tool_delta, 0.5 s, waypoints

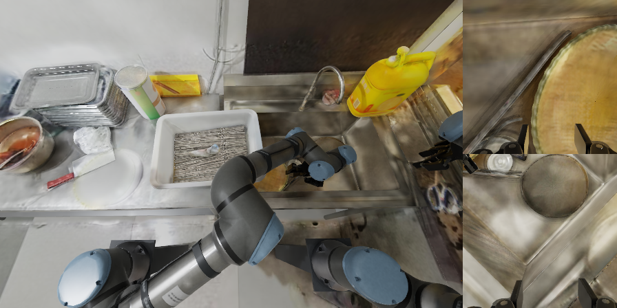R 690 626 265, -12 99 12, 70 0 71, 57. L 306 913 311, -43 90 6, -89 -43 12, 49. Camera 757, -1 91 42, 100 1 0

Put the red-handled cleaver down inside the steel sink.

R500500499500500500501 L499501486501500499501
